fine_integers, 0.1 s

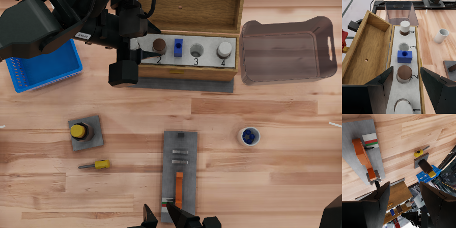R -104 28 127, 60 37 -71, -2 89 45, 44. L 214 33 159, -1 -75 -66, -100 1 1, 41. Camera 2 1 858, 11 0 -99, 0 -100 0
-10391,2755,12677,1668,24328,5916,4378,21394,3299,15923,17083,-17237,7624,4108

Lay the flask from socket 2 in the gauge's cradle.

-10385,2738,12663,1654,24332,5912,4432,21481,3790,15911,17019,-17328,7654,4194
